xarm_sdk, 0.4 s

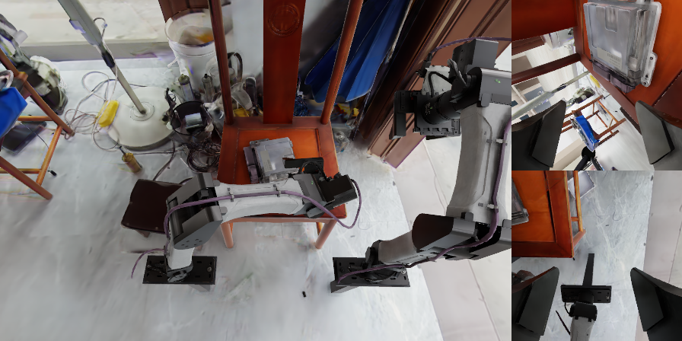R 277 -324 732, 46 2 -89, 0 -100 -2, 87. L 246 -34 577, 79 4 -61, -61 -6 -79, 86. Camera -135 47 1297, 48 1 -88, 1 -100 -1
right.set_servo_cartesian([276.9, -323.9, 732.1, -178.7, -27.7, -0.6])
right.set_gripper_position(850)
left.set_servo_cartesian([245.9, -33.8, 576.7, -127.5, -1.2, -86.1])
left.set_gripper_position(844)

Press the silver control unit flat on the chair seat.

right.set_servo_cartesian([276.8, -323.9, 732.2, -178.6, -27.7, -0.6])
left.set_servo_cartesian([242.8, -31.5, 566.8, -129.4, 0.3, -86.4])
left.set_gripper_position(850)
